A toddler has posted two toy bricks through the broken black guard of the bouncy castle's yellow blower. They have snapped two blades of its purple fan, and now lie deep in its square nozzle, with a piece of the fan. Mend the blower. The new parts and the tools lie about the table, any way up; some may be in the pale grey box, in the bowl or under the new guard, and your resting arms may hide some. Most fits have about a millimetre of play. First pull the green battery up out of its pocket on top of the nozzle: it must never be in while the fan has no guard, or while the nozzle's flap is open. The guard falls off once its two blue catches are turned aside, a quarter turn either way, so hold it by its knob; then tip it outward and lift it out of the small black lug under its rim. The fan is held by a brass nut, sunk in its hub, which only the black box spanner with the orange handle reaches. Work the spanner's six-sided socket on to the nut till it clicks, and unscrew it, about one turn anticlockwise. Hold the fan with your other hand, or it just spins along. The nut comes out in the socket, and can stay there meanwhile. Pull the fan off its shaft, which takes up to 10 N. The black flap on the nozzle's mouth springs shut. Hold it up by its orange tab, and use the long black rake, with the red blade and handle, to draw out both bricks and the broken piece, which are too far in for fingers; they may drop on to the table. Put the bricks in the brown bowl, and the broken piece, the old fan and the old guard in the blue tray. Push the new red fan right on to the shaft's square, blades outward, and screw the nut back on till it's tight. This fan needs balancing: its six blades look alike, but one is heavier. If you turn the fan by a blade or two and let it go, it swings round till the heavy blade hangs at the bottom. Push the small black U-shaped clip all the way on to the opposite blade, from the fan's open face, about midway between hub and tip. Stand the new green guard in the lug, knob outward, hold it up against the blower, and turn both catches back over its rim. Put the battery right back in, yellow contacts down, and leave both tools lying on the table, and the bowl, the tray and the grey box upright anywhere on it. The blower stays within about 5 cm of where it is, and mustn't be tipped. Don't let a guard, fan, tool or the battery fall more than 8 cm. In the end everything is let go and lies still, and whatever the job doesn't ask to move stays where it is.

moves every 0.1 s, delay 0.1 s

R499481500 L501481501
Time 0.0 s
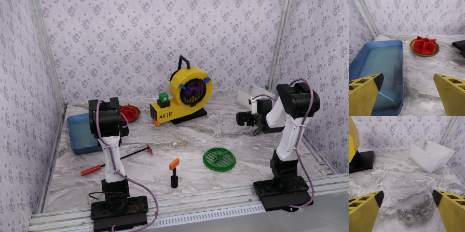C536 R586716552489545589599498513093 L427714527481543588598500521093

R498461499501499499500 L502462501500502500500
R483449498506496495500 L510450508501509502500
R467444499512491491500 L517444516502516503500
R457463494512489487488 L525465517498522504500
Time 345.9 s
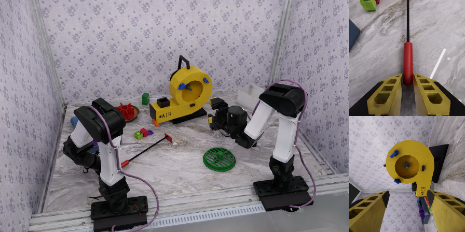C536 R536692535456500590499600500071 L438733478549576543567499426018

L504500501
L502501500
R500501498 L502501499
R500502498 L502501499
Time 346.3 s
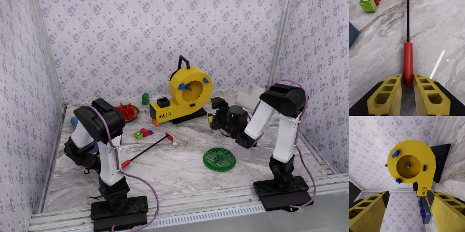C536 R536691535455499589499600500071 L438733479549575544567499426018

R500502499 L503501499
L502501499
L502501499
L502501499
L502501499
L502501499
L502501499
L502501499
L501501499
hold
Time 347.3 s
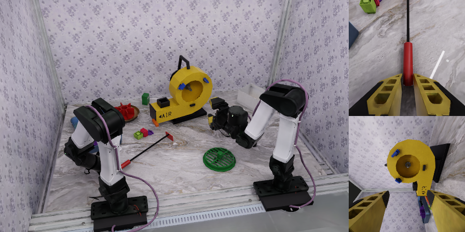C536 R536692535455500589499600500071 L439733479550574544567499426018

hold
L501501498499501500525
L501501498499501500525
L501501499499501500520
L500500499
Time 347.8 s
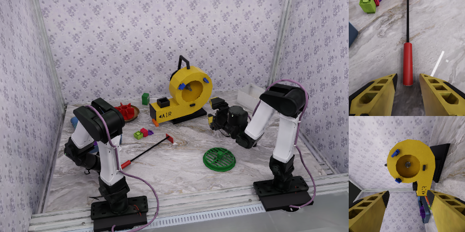C536 R536692534455500589499600500071 L439733479550574544567498426041

hold
hold
L496482495
L491465492
L488450502501498501500
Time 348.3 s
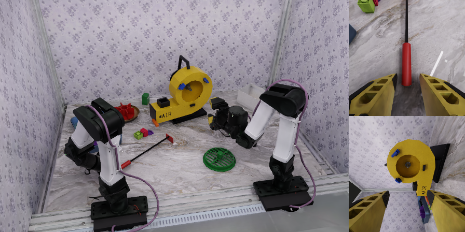C536 R536692534455500589499600500071 L439731478551574543567496426041

L486444513503495502500
L496458524503493500500
L502472532502489498500
L504482539503488497500
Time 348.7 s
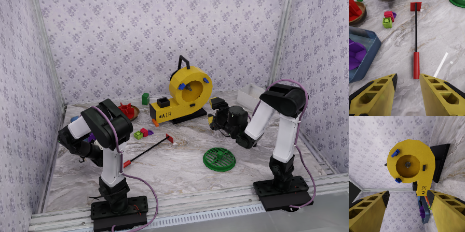C536 R536692534455500589500600500071 L435719483547574549570502429041

L495483548506485500494
L489483553508483502494
L487482556509482503500
L485481558510482504500
